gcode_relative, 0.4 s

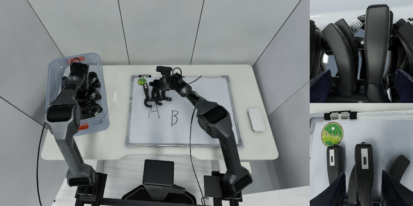R 492 11 81, 42 32 -85, 13 -95 -29, 43. L 417 405 114, 4 28 -96, 98 15 8, 76. Camera -89 6 961, 47 2 -88, 3 -100 -1

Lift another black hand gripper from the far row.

T1 G91 G1 X13.2 Y8.3 Z-25.7 A-0.1 B0.0 C0.1 S37.8
T2 G91 G1 X3.1 Y-9.9 Z46.2 A0.9 B-4.8 C-2.3 S76.4
